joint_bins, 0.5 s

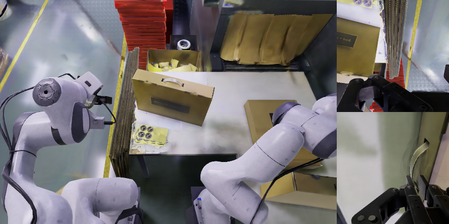R joints -46 46 -24 -86 44 124 -90, 363 -841 75, 29 12 -95, -1 99 12, 16. L joints 1 -64 9 -160 3 126 6, 347 283 406, 49 -2 -87, 3 100 0, 87. Camera -101 16 1100, 50 -3 -87, -2 -100 2

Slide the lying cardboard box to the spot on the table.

132 122 129 115 130 135 125 46 128 128 128 128 128 128 128 254
